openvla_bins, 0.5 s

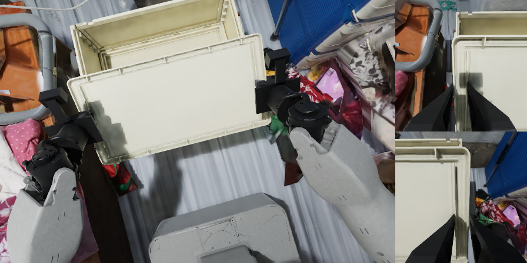R 167 -128 597, -15 -55 82, 97 -24 2, 27. L -281 -39 581, -15 -52 84, 97 -24 2, 27. Camera 1075, 0 -5 -100

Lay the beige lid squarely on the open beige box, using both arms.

112 86 121 110 131 128 0 113 84 122 111 132 128 0
